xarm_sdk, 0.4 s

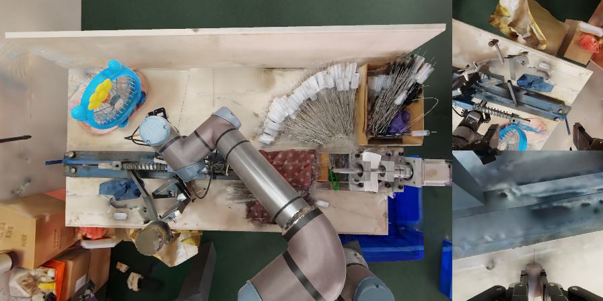R 654 115 18, 1 7 -100, 53 85 7, 15. L 372 356 416, 45 -1 -89, 0 100 -1, 87. Camera 533 -90 965, 1 4 -100, -34 -94 -5
right.set_servo_cartesian([654.0, 115.5, 18.3, 176.2, -1.8, 148.3])
right.set_gripper_position(150)
left.set_servo_cartesian([371.7, 355.9, 415.9, -179.3, 26.7, -179.8])
left.set_gripper_position(847)

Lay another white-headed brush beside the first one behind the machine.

right.set_servo_cartesian([652.8, 112.2, 40.7, 176.6, -1.9, 148.2])
right.set_gripper_position(8)
